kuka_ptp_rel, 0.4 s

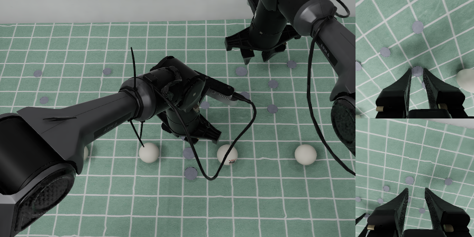R joints 19 133 -117 -1 69 8, 485 -149 67, 14 2 -99, 18 -98 0, 36. L joints -42 125 -90 0 53 -13, 332 -1 14, 9 -3 -100, -48 -88 -2, 24. Camera 10 -13 689, 47 4 -88, 0 -100 -4

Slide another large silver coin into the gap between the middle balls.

R: PTP_REL {A1 0.00, A2 0.13, A3 0.46, A4 -0.01, A5 -0.58, A6 0.02}
R: GRIP(35.8)
L: PTP_REL {A1 -0.48, A2 0.25, A3 -0.81, A4 -0.02, A5 0.62, A6 0.21}
L: GRIP(18.9)
